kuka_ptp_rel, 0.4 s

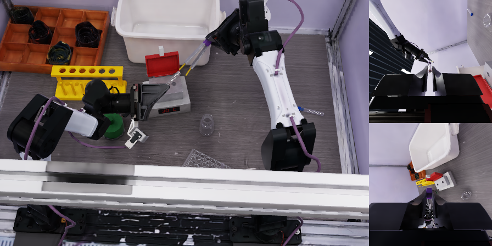R joints 13 98 106 -46 -12 53, 438 -134 321, 70 39 -59, -24 -65 -72, 14. L joints -27 104 40 75 61 108, 317 -8 239, 1 -99 11, 47 -9 -88, 11. Camera -391 -88 1284, 50 2 -87, 5 -100 0

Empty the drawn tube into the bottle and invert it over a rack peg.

R: PTP_REL {A1 -1.44, A2 1.61, A3 2.92, A4 -1.05, A5 -1.18, A6 -0.66}
R: GRIP(11.7)
L: PTP_REL {A1 0.22, A2 -0.23, A3 -1.02, A4 0.79, A5 0.22, A6 -0.08}
L: GRIP(8.7)
